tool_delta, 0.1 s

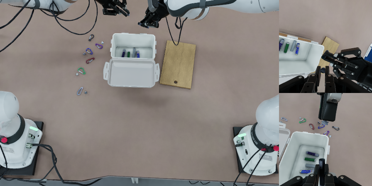R 25 920 771, -62 79 2, -8 -9 99, 13. L -56 847 770, 68 74 -5, 70 -63 33, 13. Camera 1123, 1 91 41, 100 -1 0

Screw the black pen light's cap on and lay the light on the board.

R510502496500508509487 L507503507495501500487
